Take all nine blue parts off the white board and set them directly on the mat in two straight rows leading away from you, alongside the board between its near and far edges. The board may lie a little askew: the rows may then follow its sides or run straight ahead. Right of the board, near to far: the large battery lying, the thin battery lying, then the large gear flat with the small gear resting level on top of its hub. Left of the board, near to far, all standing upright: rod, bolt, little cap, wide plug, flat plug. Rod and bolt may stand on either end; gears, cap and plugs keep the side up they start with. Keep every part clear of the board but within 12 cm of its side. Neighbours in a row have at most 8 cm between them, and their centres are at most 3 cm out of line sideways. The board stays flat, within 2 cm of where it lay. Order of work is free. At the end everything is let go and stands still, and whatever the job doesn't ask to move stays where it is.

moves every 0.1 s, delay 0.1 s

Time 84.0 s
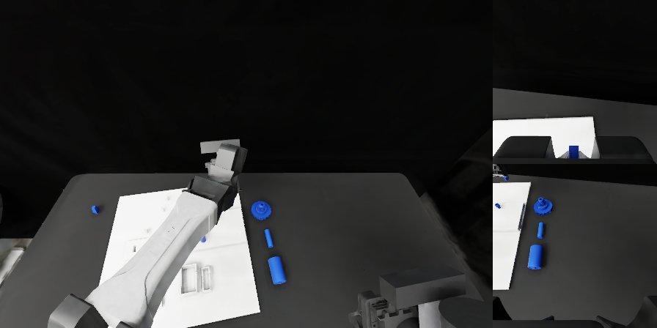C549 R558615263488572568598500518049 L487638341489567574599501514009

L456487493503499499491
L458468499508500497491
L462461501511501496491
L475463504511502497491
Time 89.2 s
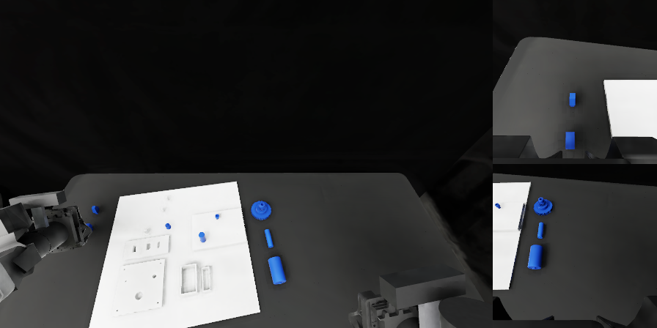C549 R558615263488572568598500518049 L393644311486565575598500518027

L503485481
L504490482
L503487483
L501482486
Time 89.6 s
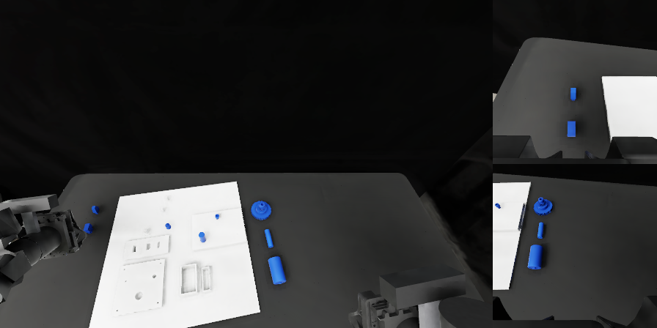C549 R558615263488572568598500518049 L394643306487566574598499518027

L500480487
L500481488
L501484490
L501486492
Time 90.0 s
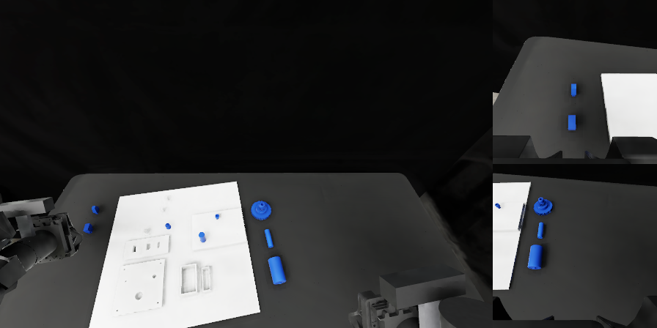C549 R558615263488572568598500518049 L394641304487565575598499518027

L500487493
L500487494
L500487494
L500488495
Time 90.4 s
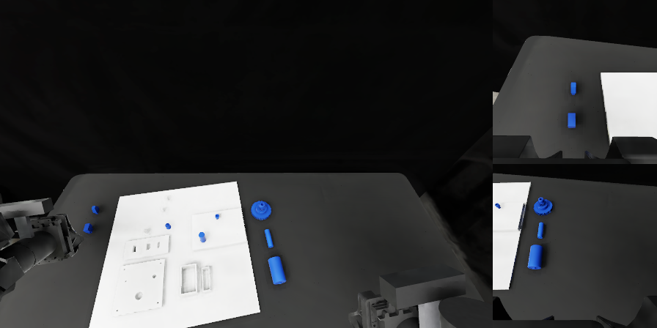C549 R558615263488572568598500518049 L394640303487565575598499518027

L500492497
L500498498
L500503499
L500503499
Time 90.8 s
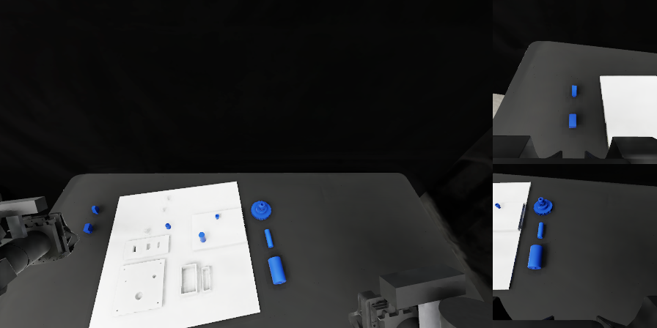C549 R558615263488572568598500518049 L394637302486564575598500519027

L499502500
L499502501
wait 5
L515501503499501500500
L530501504498502500500
L537500504497502500500
L545498504497503499500
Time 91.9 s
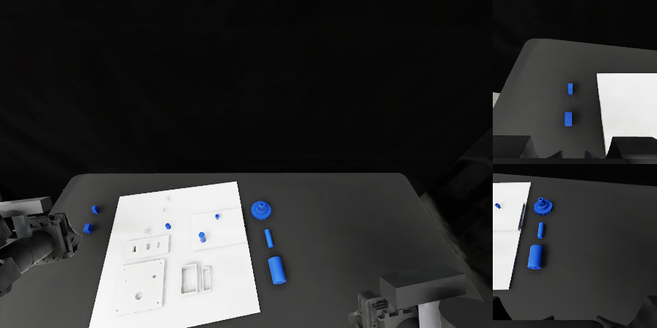C549 R558615263488572568598500518049 L398638303488566574599500517027

L544492504497502500500
L542489503497501500500
L529491500
L529492500497500500500
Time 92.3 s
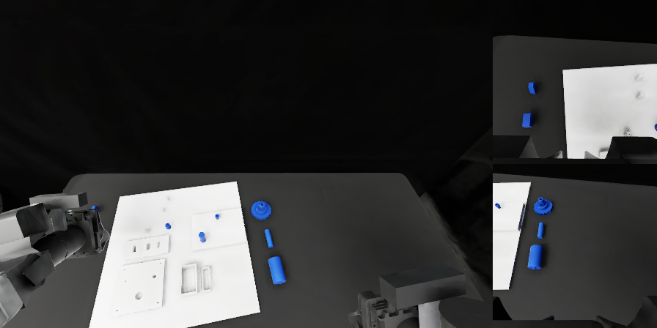C549 R558615263488572568598500518049 L414639305494569572600499509027

L531492501497500501500
L538490502497501501500
L531487504
L531485505499501501500
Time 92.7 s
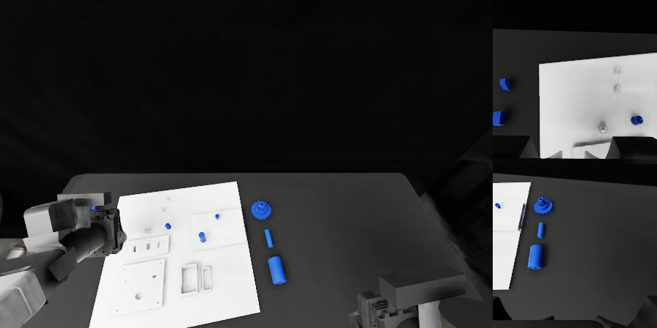C549 R558615263488572568598500518049 L425641305497573568600499505027

L530484507500500501500
L532485508500500502500
L529487507500500501500
L525491505499500501500
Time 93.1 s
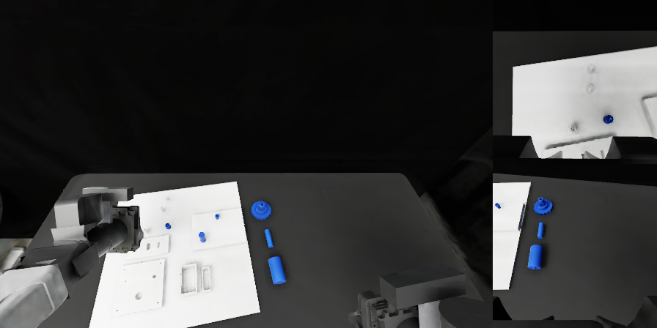C549 R558615263488572568598500518049 L437639307501575566600499499027

L518494505
L515496505
L515499504499498501500
L514500504
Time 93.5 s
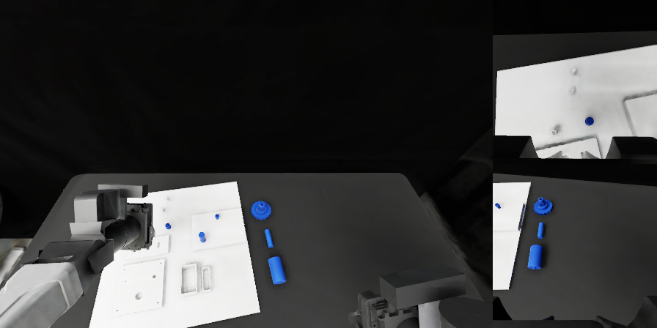C549 R558615263488572568598500518049 L442638307501575566600500499027

L511500505
L509501505
L509500505
L510500505499498500500
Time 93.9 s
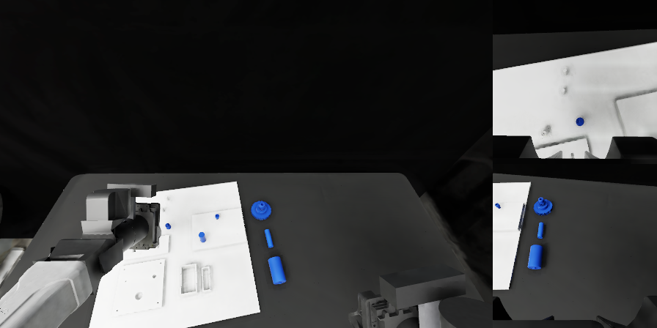C549 R558615263488572568598500518049 L446638307501576565600500498027

L509500505
L506499505
L503499503
L502499503
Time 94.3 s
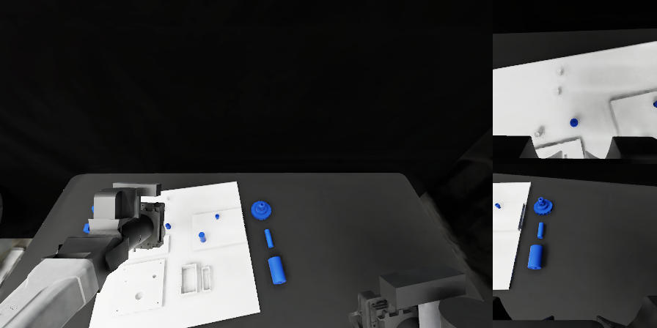C549 R558615263488572568598500518049 L448639308502576565600499498027

L502499504
L502499504
L502499504
L502499503
hold
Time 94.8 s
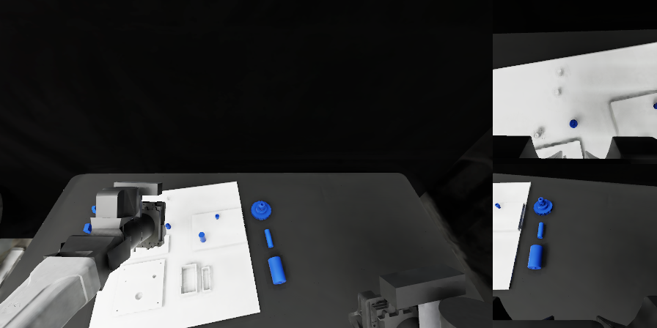C549 R558615263488572568598500518049 L448639308501576565600500499027

hold
hold
hold
hold
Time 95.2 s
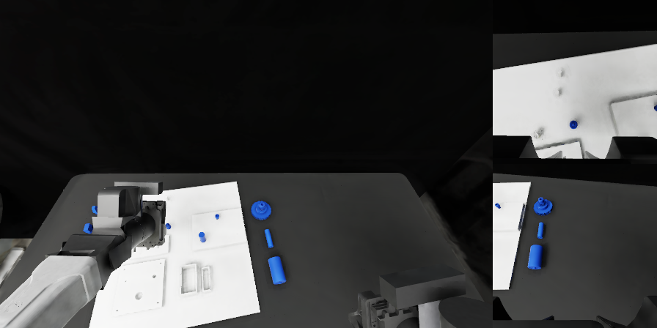C549 R558615263488572568598500518049 L448639309500576565600500500027

L500508511
L500516522
L500523526
L500524525
L500517519503500500500
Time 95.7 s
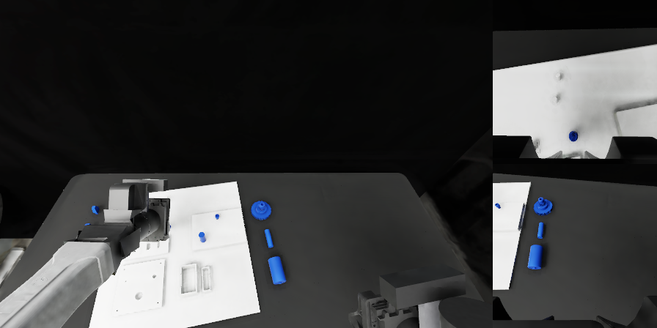C549 R558615263488572568598500518049 L448645313500578562600500500027

L500510517505500500500
L500503514506500500500
L500501512506500500500
L500500509505500500500
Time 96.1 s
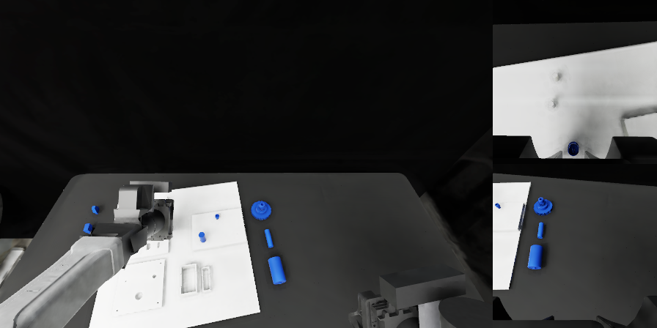C549 R558615263488572568598500518049 L448650316500578562600500500027

L500500506503500500500
L500501504
L500501503
L500501503
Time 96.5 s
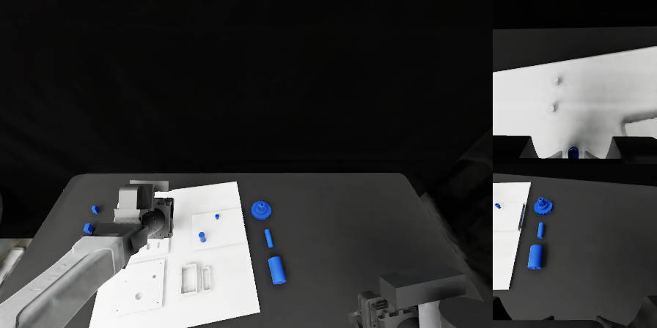C549 R558615263488572568598500518049 L448650317500577563600500500027

L500500503
L500500503502500500472
L500500502501500500472
L500501500501500500486
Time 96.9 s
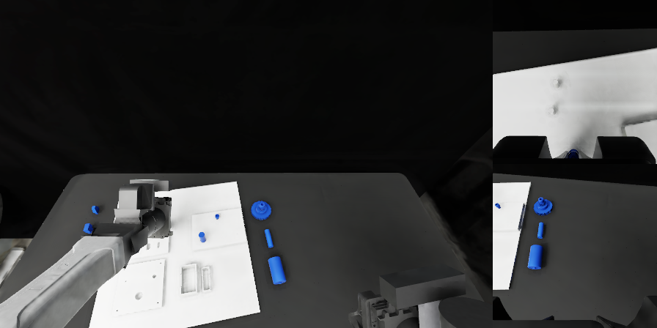C549 R558615263488572568598500518049 L448650318500576565600500500012

L500502499500500500490
L500502498500500500490
L500503497499500500490
L500492497
